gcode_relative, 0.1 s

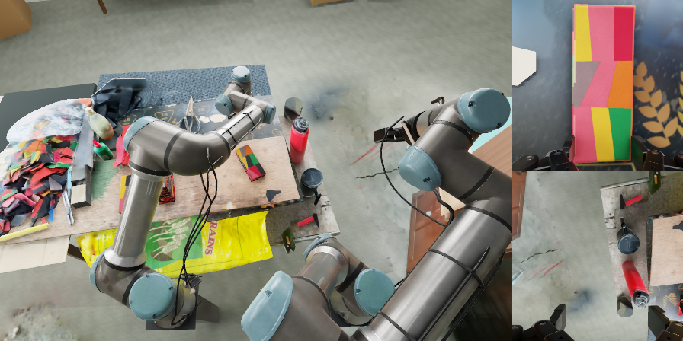R 371 -366 424, 46 0 -89, 1 100 1, 87. L 759 71 18, 0 1 -100, 16 -99 -1, 63. Camera -83 24 1046, 50 -1 -86, -2 -100 0

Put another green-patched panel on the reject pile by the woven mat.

T1 G91 G1 X0.0 Y0.0 Z0.0 A0.0 B0.0 C0.0 S87.6
T2 G91 G1 X-0.8 Y-0.3 Z5.8 A0.0 B0.0 C0.0 S87.3
